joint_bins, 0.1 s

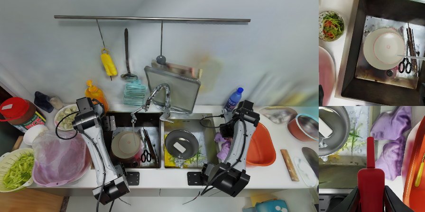R joints -27 67 72 -86 -2 -31, 173 -315 398, 15 -4 -99, 7 -100 5, 25. L joints 26 60 77 -83 6 13, 190 305 448, 39 8 -92, 21 -98 0, 98. Camera -185 41 1178, 56 -2 -83, 0 -100 2

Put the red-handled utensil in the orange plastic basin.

120 131 130 129 127 122 0 128 128 128 128 128 128 255
